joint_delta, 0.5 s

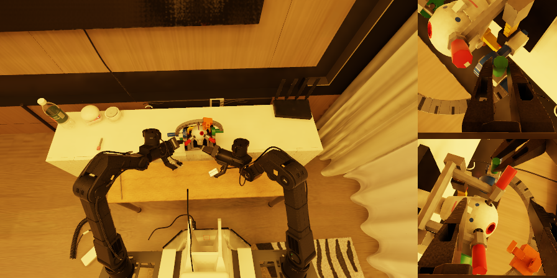R joints 33 110 -52 -61 28 -127, 403 8 155, 44 88 -20, -12 28 95, 59. L joints -24 97 -58 -25 -9 141, 447 115 136, 59 -55 -59, -6 70 -71, 12. Camera 34 -14 982, 45 0 -89, -1 -100 0

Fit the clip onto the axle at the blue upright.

R500500500500500500501 L502504497501501503488
